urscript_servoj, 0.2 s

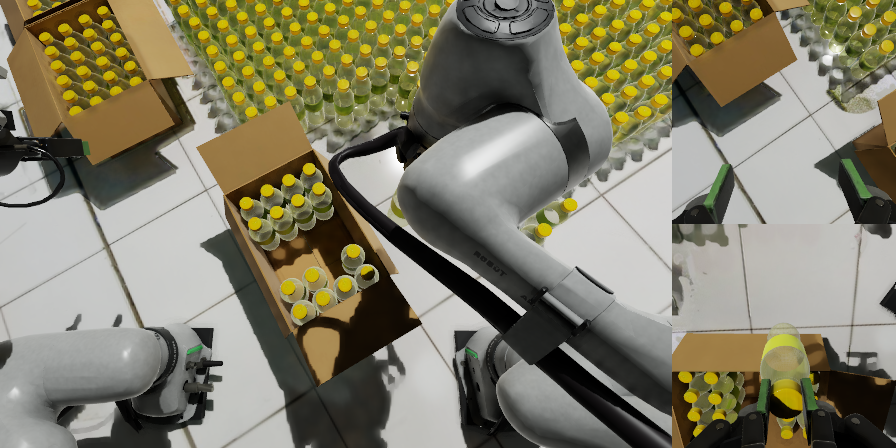R joints 27 -35 9 -139 6 105 93, 290 -154 376, 1 1 -100, -85 -52 -1, 30. L joints 5 -63 7 -161 2 127 10, 349 446 403, 48 1 -88, 1 -100 0, 91. Camera 59 -45 929, 28 4 -96, 1 -100 -4
servoj([0.4763, -0.6145, 0.1539, -2.4252, 0.1013, 1.8307, 1.6300]) # right
rq_move(171) # right
servoj([0.0811, -1.0988, 0.1187, -2.8058, 0.0436, 2.2115, 0.1716]) # left
rq_move(0) # left

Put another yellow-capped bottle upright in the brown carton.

servoj([0.4952, -0.5977, 0.2274, -2.3171, 0.1278, 1.7290, 1.7488]) # right
rq_move(254) # right
